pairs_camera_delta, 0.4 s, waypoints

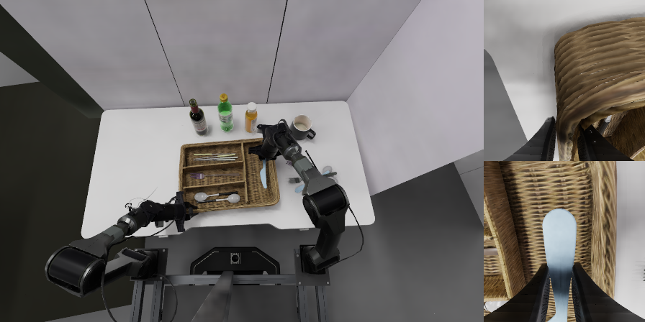R 90 -13 952, -11 33 94, 99 4 10, 17. L -187 194 934, 52 14 85, -9 -97 22, 17. Camera 1012, 1 -35 -94

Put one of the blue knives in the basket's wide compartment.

R: position x=-40 y=+14 z=+34 rotation rx=-1.4 ry=-3.8 rz=-6.9 grip=-17 | L: position x=+0 y=+0 z=+0 rotation rx=+0.0 ry=+0.0 rz=+0.0 grip=-9
